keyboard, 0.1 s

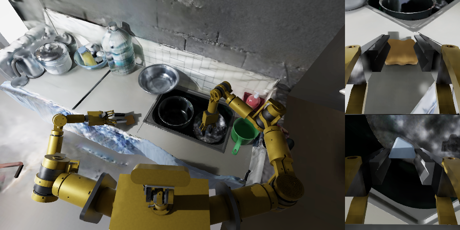R 243 1185 613, 2 100 -8, 95 0 31, 35. L -311 1118 686, 84 45 31, 35 0 -94, 36. Camera 1330, 1 84 54, 100 -1 0

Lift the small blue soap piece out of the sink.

R> a21 r17 s5 i1 q3 j1 x4
